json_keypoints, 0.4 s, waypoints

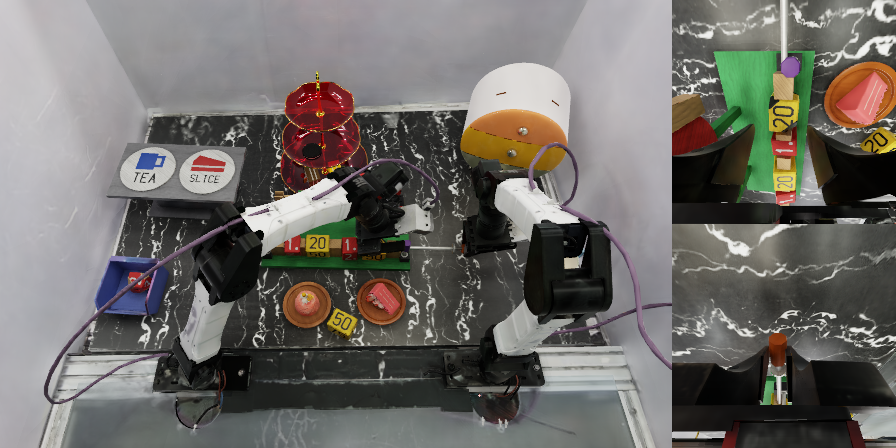R 262 -294 48, -2 -19 -98, -100 4 1, 20. L 271 -72 88, 7 -39 -92, -99 4 -10, 66. Camera -189 3 940, 51 1 -86, -1 -100 -2
{"right": {"points": [263.8, -271.7, 166.2, 282.1, -294.9, 48.2, 241.9, -293.2, 48.5]}, "left": {"points": [261.7, -24.3, 198.2, 228.1, -69.9, 84.0, 313.2, -73.3, 92.4]}}

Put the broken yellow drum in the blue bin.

{"right": {"points": [263.6, -271.8, 166.4, 275.8, -294.7, 48.3, 247.7, -293.4, 48.6]}, "left": {"points": [262.8, -24.4, 147.1, 229.4, -70.4, 33.1, 314.2, -73.0, 41.2]}}
